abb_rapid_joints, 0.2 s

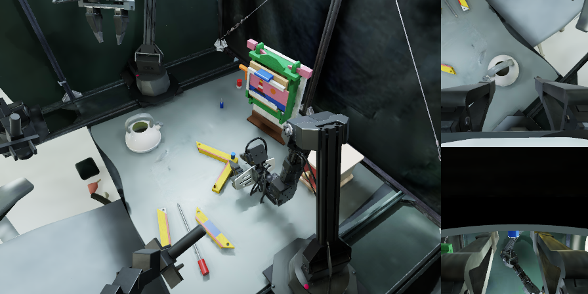R joints -16 26 60 -16 -72 1, 56 -56 37, 0 97 -24, -100 0 1, 35. L joints -41 -38 10 -2 89 3, -149 301 362, -33 -34 -88, -71 71 -1, 48. Camera -311 -529 794, 35 55 -76, 84 -55 -1
T_ROB_R: MoveAbsJ [-16.4,25.5,59.6,-16.0,-72.1,0.6], vmax, fine, tool0;
T_ROB_R: g_MoveTo 35.2;
T_ROB_L: MoveAbsJ [-40.7,-37.9,10.0,-1.8,89.2,2.7], vmax, fine, tool0;
T_ROB_L: g_MoveTo 47.7;

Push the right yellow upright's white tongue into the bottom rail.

T_ROB_R: MoveAbsJ [-17.2,24.2,61.1,-16.6,-73.0,0.3], vmax, fine, tool0;
T_ROB_R: g_MoveTo 35.6;
T_ROB_L: g_MoveTo 47.6;
